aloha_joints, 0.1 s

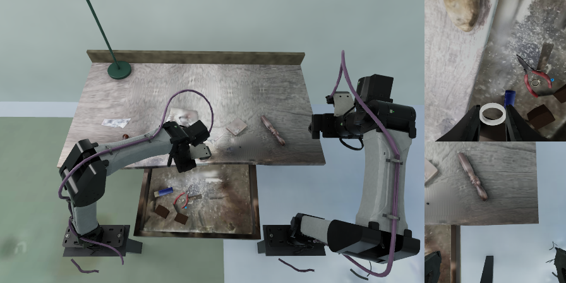R joints -13 75 91 -80 -5 -12, 275 -400 298, 45 -1 -90, 0 -100 1, 90. L joints -52 115 89 -60 -3 17, 251 45 79, 9 -2 -100, -93 -36 -7, 20. Camera -80 -41 877, 47 -2 -88, 0 -100 2
[-0.911, 2.006, 1.553, -1.046, -0.056, 0.293, 0.23, -0.235, 1.316, 1.596, -1.394, -0.089, -0.213, 1.00]

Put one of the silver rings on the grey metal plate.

[-0.819, 2.079, 1.632, -1.052, -0.045, 0.237, 0.17, -0.235, 1.316, 1.596, -1.394, -0.089, -0.213, 1.00]
